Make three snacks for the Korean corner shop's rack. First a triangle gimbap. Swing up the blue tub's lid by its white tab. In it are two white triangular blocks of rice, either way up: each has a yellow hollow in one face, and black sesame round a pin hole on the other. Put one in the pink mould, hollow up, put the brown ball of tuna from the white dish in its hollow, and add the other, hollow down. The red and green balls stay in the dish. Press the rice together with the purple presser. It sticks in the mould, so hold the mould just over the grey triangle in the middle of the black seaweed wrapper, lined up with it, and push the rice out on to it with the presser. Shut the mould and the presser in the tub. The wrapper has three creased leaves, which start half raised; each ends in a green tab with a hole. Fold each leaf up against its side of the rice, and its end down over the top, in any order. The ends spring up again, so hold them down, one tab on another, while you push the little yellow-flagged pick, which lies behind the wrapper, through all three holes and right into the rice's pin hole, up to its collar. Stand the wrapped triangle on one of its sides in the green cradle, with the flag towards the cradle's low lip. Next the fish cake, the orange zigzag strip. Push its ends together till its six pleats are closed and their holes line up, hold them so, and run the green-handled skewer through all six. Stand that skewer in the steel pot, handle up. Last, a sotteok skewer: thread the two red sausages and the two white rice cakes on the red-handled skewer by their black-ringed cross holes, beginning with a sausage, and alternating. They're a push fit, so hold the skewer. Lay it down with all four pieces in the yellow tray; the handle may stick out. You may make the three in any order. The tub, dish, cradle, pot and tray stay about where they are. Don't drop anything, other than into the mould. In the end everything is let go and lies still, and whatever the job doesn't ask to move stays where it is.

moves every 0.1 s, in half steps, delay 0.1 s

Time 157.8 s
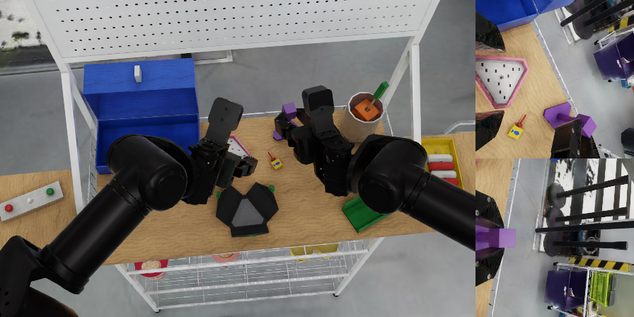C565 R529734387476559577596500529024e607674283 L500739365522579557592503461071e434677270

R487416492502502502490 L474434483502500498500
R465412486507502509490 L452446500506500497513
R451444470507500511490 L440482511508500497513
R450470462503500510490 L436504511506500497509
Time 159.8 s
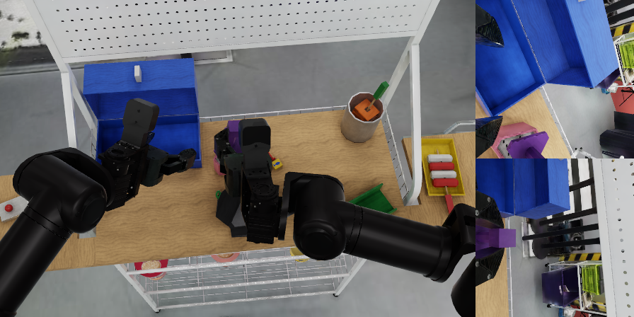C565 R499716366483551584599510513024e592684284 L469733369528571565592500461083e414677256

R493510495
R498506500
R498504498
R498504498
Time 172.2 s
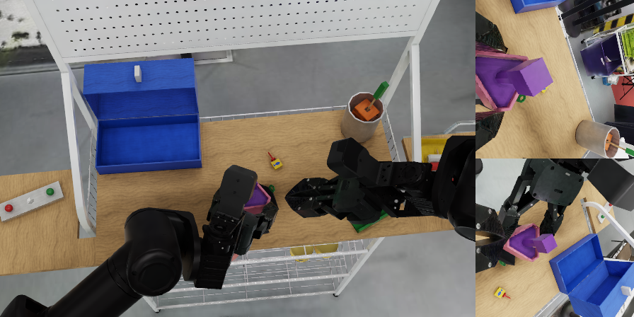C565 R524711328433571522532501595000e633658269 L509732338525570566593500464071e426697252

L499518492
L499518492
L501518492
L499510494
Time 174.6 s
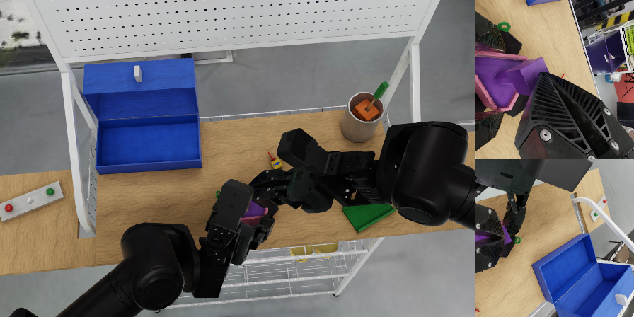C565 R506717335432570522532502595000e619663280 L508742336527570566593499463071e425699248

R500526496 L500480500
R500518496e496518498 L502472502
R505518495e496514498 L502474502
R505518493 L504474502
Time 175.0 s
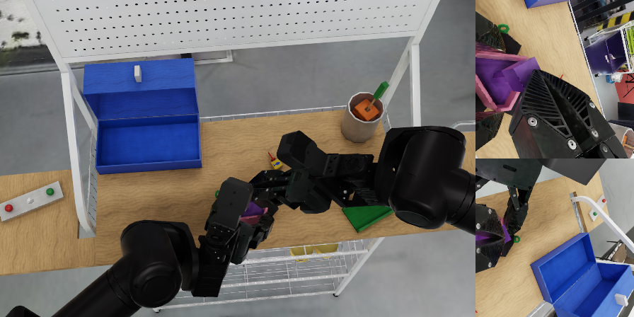C565 R506719336431569522532501595000e619665280 L508739336527571565593499463071e425698248

R505518493 L504480502
R505518493 L504480502
R507518493 L502480502
R505518493 L502482500
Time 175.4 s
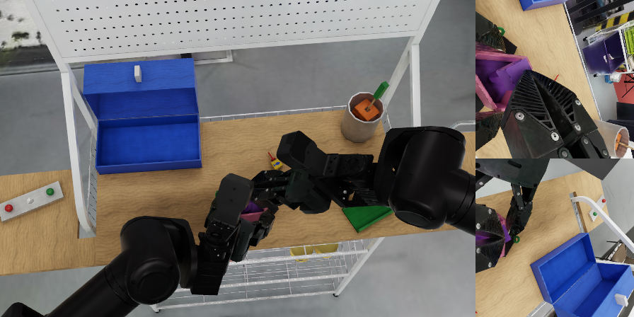C565 R506719336431569522532501595000e619665280 L508736336527571565593499463071e425697249

R505518493 L504488500
R505518493 L504492500
R505518493 L502496502
R505518493 L502496500
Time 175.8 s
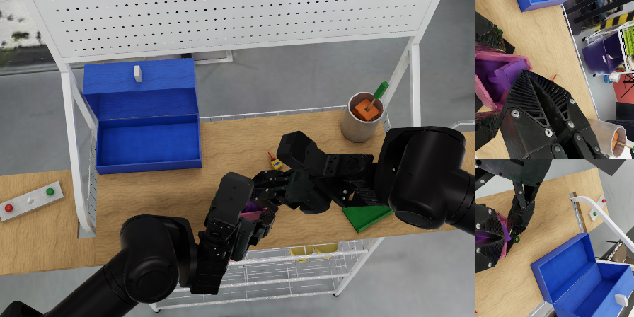C565 R506719336431569522532501595000e619665279 L508735336527571566593499463071e425697250

R505518493 L502496500
R505518493 L502496500
R505518493
R505518493
R505518493
R524494487
R541472479 L502500500
R534466484
R536472484 L498506500
R555486476 L498506500
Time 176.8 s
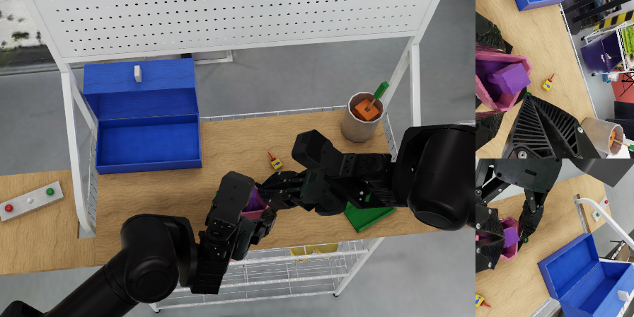C565 R513715333432571521532502595000e624662276 L508734336527570566593499463071e425697250

R557490481 L498506500
R526496487 L498504498
R503498492 L498504498
R497498496 L498504498
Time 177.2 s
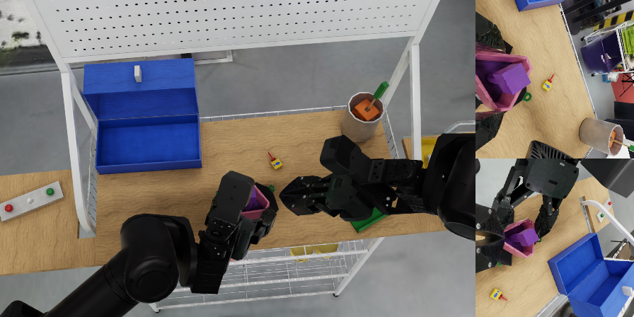C565 R521713330433571522532502595000e631660271 L508734336527570566593499463071e425697250

R496500498 L498504498
R496500498 L489476507
R496500498 L480450516500496502490
L474434529504494500490
L467460538502492498490
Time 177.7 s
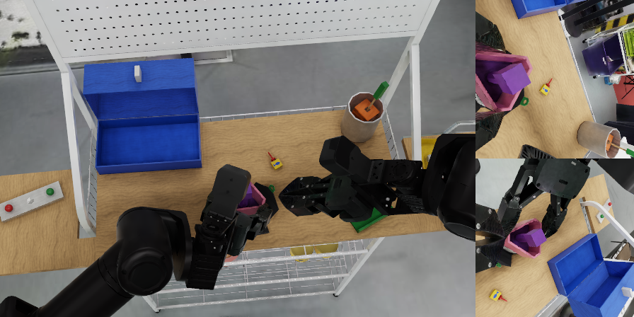C565 R521713330432571521532502595000e631660271 L506729337526571566593500464071e424695252

L452486549502488500490
L441496553502486500490
L463492536502492500490
L461492538502492500490
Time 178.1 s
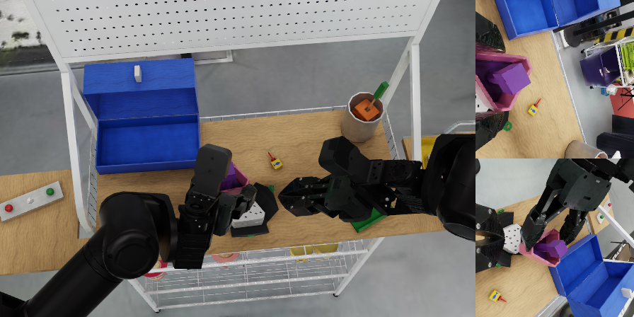C565 R521713330432571521532502595000e631660271 L497727345521571568596500470071e423692253

L454492545500490498490
L439494555500486500490
L461492538502490500490
L463492536502490500490
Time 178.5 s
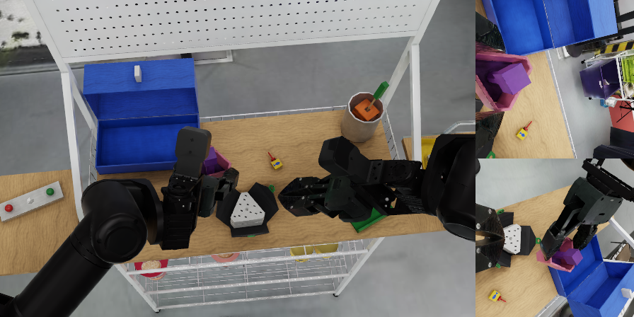C565 R521713330432571521532502595000e631660271 L488727353517571569597500477071e422690254

L454492545502490498490
L443490556502486498490
L461492536502490500490e507496509
L463492536502492500490
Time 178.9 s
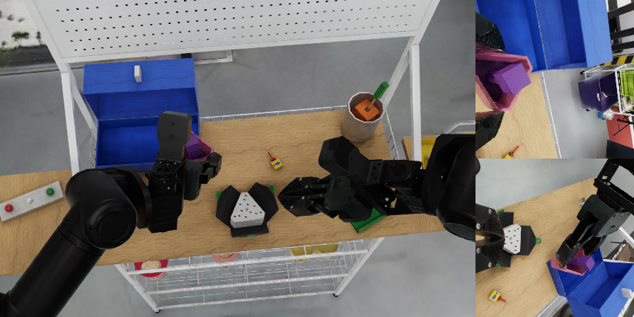C565 R521713330432571521532502595000e631660271 L479727361511571570599500484071e422688256

L461494544500490498490
L441492553500486500490
L467490536502492498490
L470508533502492498490
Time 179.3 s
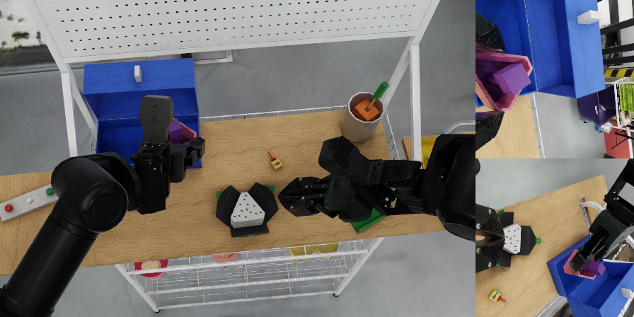C565 R521713330432571521532502595000e631660271 L471727369507571570600500491071e423686258

L465524538500492500490
L459528537500490500490
L479528524502494498490
L495532507
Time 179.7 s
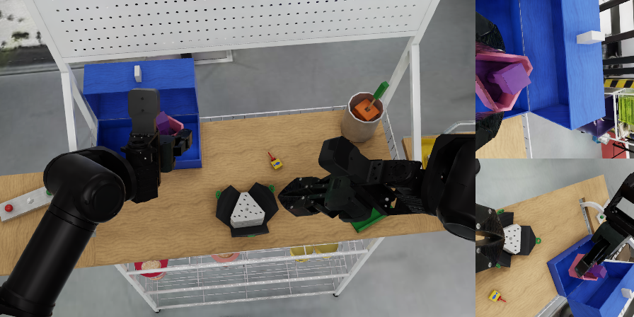C565 R521713330432571521532502595000e631660271 L464732376503570571600500497071e424686259

L504534498
L504526500
L504518502
L504514502
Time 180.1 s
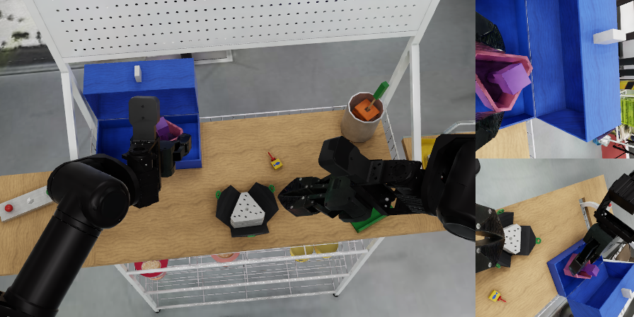C565 R521713330432571521532502595000e631660271 L463739376503570571600499497071e424688258

L504512502
L504512502
L504512502
L504510502
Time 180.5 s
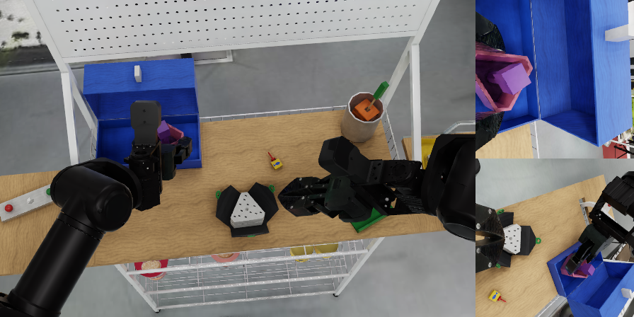C565 R521713330432571521532502595000e631660271 L463742376503570571600499497071e425689258

L502504502500500500514
L504500500500500500514
L504500500500500500512
L504498500500500500505
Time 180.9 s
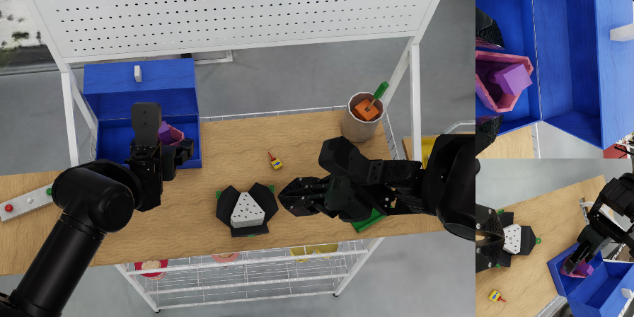C565 R521713330432571521532502595000e631660271 L463743376502570571600500497081e425689258

L504498500
L504498500
hold
hold
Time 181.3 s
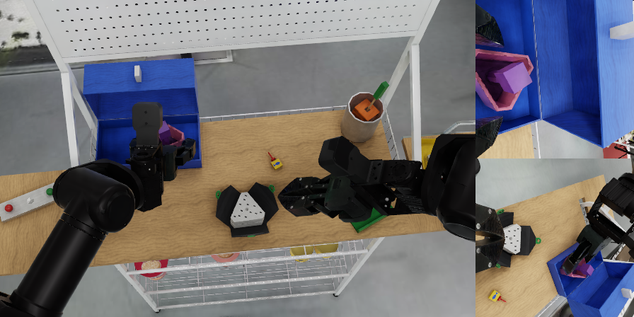C565 R521713330432571521532502595000e631660271 L463743376502570571600500497083e425689258

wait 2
R503516508502492504500 L497470490
R504532519503484508500 L495444477
R513550524499484510500 L489428475
R512534516497492506500 L494454485
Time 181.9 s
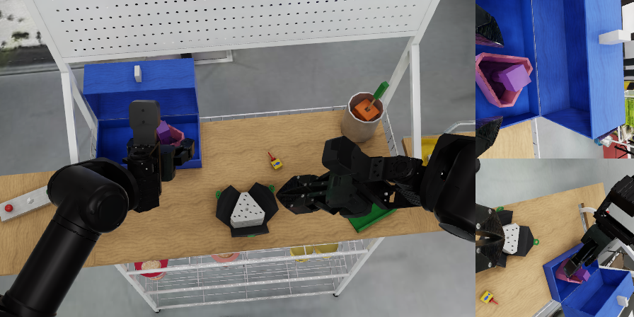C565 R520716332428567516523501597000e631662270 L463736373502571571600499497083e423688257

R512532518499494506500 L488456513506496501460
R506532521501486510500 L479450528510494501460
R512548522499484510500 L475436537512494499460
R508534517499490506500 L481458526506496499471
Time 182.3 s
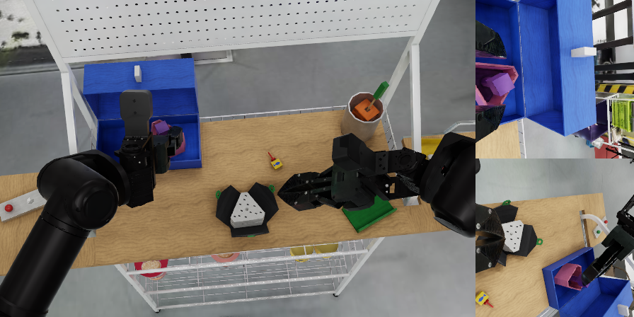C565 R521723335422562509513502599000e630666270 L461726375500567574600500500051e422686257

R510534519499492506500 L479458528506494501483
R505534523501486508500 L478450534508494501491
R511548525499486508500 L475438539510494501500
R510532519499492506500 L481458526508496501500
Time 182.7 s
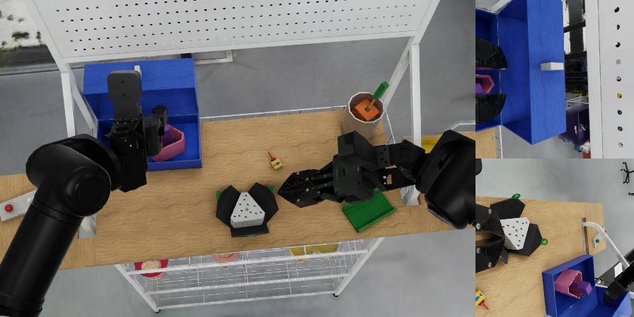C565 R522729338418557501503502600000e626671272 L456717381497563577600500503029e422682260

R512538522499490508500 L484464532508496501500e512492514
R509542525501484512500 L479464542508494501500e518488520
R513550528499486510500 L479460544508494499500
R514532522500494504500 L485476526
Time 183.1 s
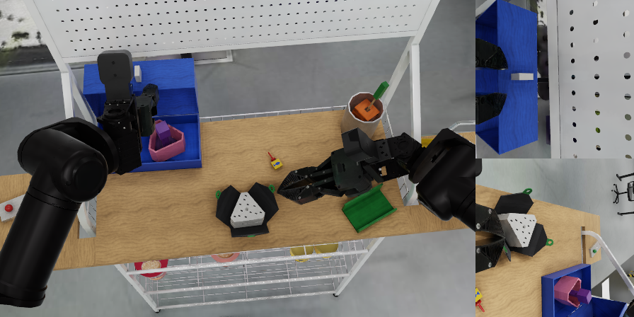C565 R522736341414551491491502600000e619677275 L453709388494559581600500507028e424680263

R500526514 L494498515
R491526507500498500500 L498512516
R486530500e469526502 L496512516
R494526503500500502500e476524499 L496508514
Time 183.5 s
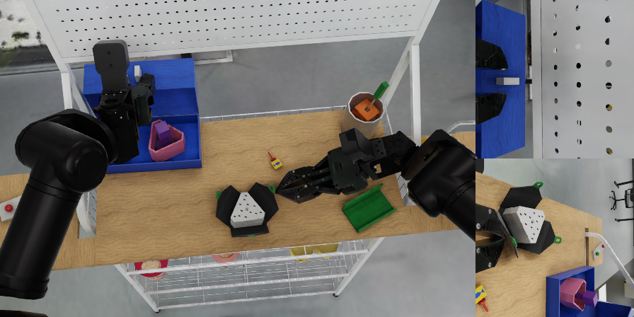C565 R521742343414550489488502599000e612681277 L451708392494558581600500508028e426678265

R495516505 L499506512
R495514505500500500500 L499506510
R494514503 L497506508
R496514502500498500500 L497504508
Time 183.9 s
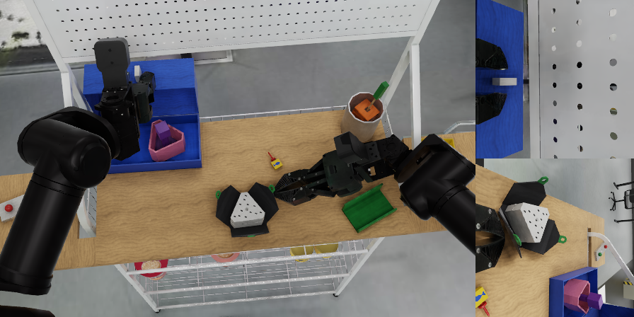C565 R519745344414549488487501599000e608684278 L451710394494558581600500508028e427677266

R498514502 L499504508
R500512502 L499502508
R500508502 L500502504500500500480
R502504502 L498500502500500500480
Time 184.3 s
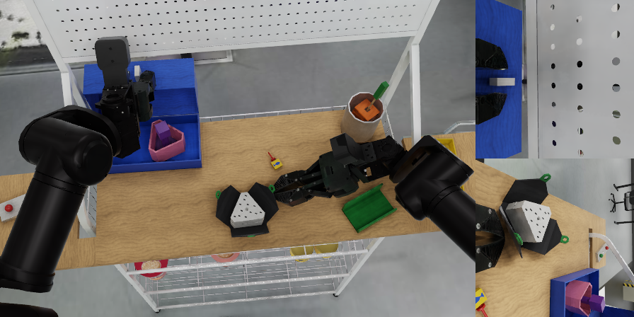C565 R518747344414549487486501599000e606685278 L451710396494558581600500508025e428677267

L500500500500500500485
L500498500
hold
hold
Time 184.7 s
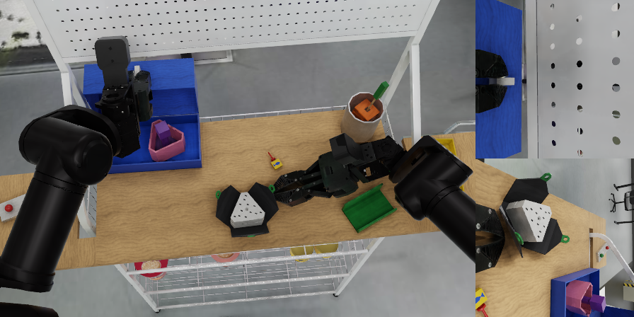C565 R518748344414549487486502599000e606685278 L451710396494558581600500508010e428678266

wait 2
R495492493502500502500 L499498472508498501500
R488484486504500500500 L503498442516498502500
R486486486 L504502448514502502500
R482486484 L506510446512502501500
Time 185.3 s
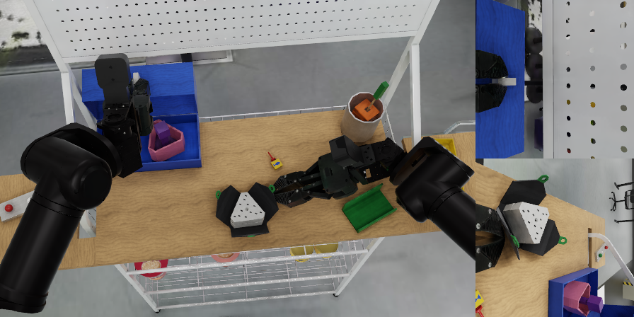C565 R517746343414549488487500599000e608685278 L451710389493552585600500509009e423683260

R480484485 L506514436516500500500
R485486490 L506514448512500499500
R487490490 L506522448512502501500
R487494492 L505530440516502502500
